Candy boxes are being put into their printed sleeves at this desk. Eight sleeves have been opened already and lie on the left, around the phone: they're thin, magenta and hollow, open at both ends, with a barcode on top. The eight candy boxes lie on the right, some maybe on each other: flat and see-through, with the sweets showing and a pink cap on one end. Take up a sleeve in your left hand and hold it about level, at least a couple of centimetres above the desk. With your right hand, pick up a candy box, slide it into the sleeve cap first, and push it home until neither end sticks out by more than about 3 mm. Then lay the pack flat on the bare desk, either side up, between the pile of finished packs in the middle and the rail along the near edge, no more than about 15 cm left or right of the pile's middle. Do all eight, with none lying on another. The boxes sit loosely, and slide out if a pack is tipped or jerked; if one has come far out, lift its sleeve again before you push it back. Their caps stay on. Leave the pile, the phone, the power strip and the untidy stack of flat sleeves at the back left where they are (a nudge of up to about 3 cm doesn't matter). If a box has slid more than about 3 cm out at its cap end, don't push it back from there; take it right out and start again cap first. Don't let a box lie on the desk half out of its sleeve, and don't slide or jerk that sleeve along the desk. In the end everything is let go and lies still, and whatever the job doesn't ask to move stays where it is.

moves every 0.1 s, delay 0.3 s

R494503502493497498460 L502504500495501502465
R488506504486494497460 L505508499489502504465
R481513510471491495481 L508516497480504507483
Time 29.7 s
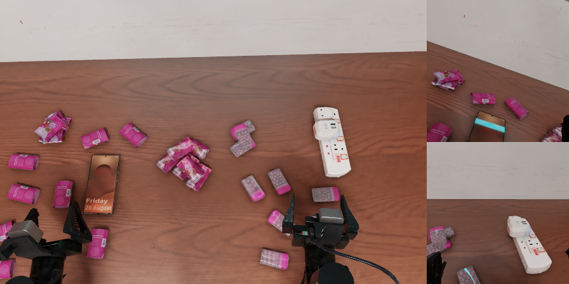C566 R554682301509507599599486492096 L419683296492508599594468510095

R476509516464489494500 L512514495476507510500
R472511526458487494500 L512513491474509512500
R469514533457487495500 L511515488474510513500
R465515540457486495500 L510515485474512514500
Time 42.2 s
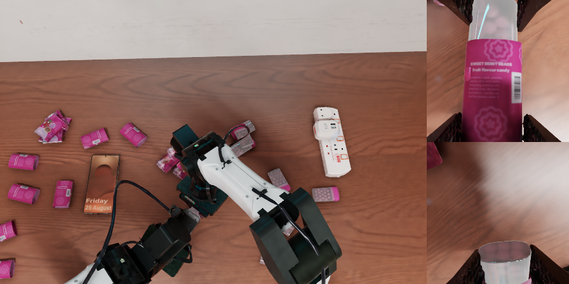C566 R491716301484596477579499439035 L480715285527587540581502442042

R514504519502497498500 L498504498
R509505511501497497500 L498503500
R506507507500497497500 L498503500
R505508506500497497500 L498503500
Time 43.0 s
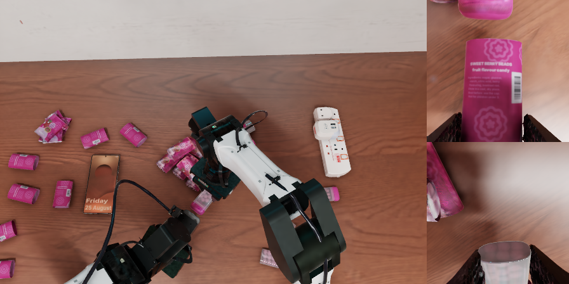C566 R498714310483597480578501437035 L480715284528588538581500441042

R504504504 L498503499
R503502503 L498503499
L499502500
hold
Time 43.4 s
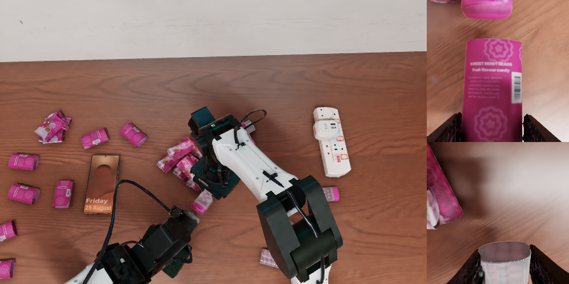C566 R498716311485597480579499439035 L480715284528588538581500441042

hold
hold
hold
R502499504500500499500 L503490502502498498500
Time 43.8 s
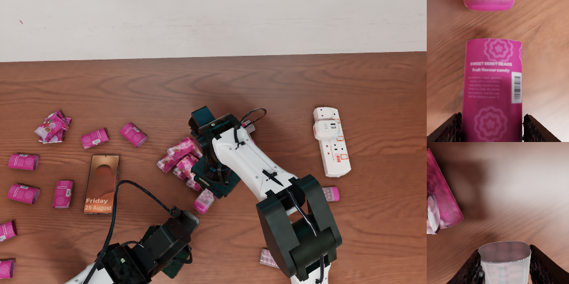C566 R499716312486597480579499439035 L480716283527588538581500441042

R505499508500500498500 L506480505504496496500
R503499506 L506479505505495496500
R500500502501499499500 L508478505506495496500
R495500493 L505490504505498498500
R491500487 L501501502504500501500
R492500487 L500502502
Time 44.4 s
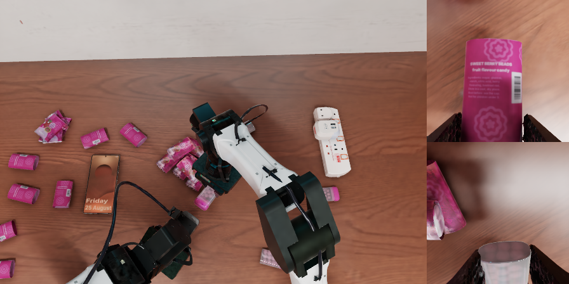C566 R500716314488597480579497439035 L479716283526588539581502442042

R494499487 L498504499
R496497492 L499502499
R498497493
R498497493
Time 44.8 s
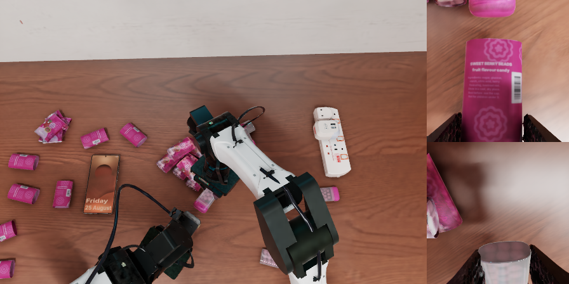C566 R499717312489597479580496440035 L480715284526587542582504442042

R498497493
R497495495
R497493498
R498494500
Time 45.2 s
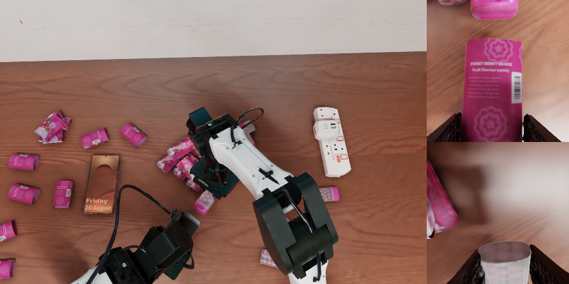C566 R499717312489597479580496440035 L480716284525587542582504442042

R499498500
hold
hold
hold
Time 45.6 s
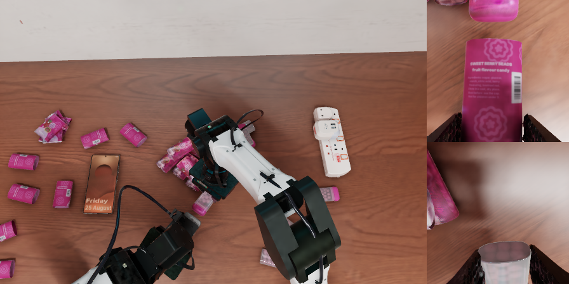C566 R499716310489597480580497440035 L480716284525587543581505442042

hold
R498500497
R496500494
R493499490
R492498489
R491497489
R491497489
R490498489
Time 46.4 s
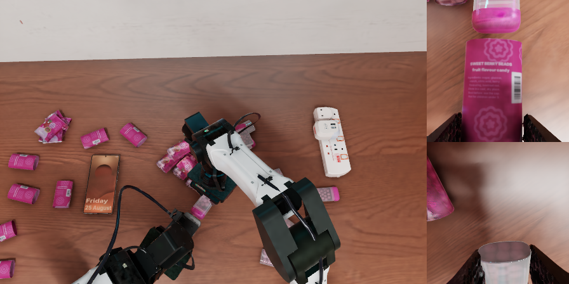C566 R497716308489597479580496440035 L480716284525587543581505442042

R490498489
R493498492
R496499496
L501498501
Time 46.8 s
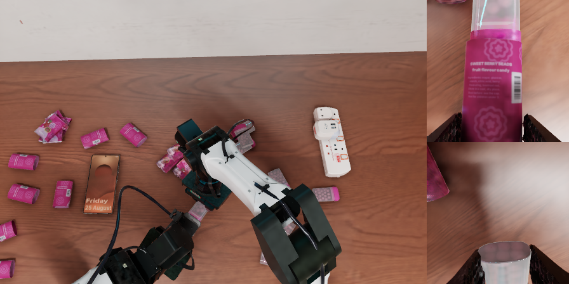C566 R495716304490597480580497440035 L479716283525587543581505442042

L501498501
L501498501
hold
hold
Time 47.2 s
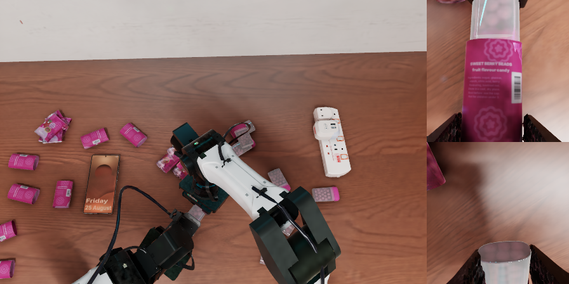C566 R493716303490597480580496440035 L479716283525587543581505442042

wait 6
R494500492
R487500484499500501500
R486500483498500501508
R487500485
R493500492499501500523
R496500496500501500523
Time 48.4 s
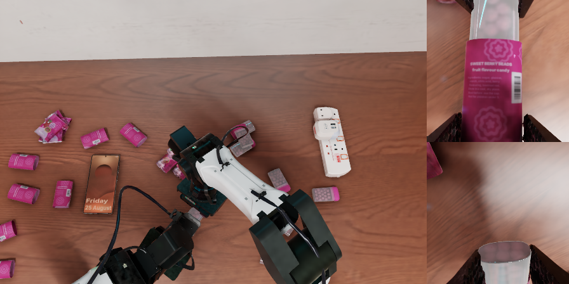C566 R491716300489597480580497440035 L479716283525587543581505442042

R511501515501499499512
R526502532501498497500
R522502531496498503460
R511505524491497510460
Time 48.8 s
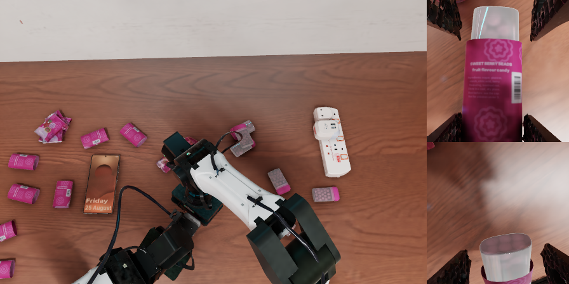C566 R489716298488597479580497439057 L479716283525587543581505442042

R501510507486496513481
R494509500485495515500
R493510494487496512500
R493511491489497509500
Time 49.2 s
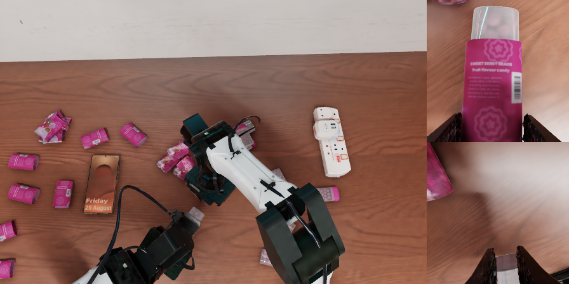C566 R495714306483596476578498438018 L480716284525587543581505442042

R485507485493498505500
R478504479496499503500
R481504479497499501500
R484500482
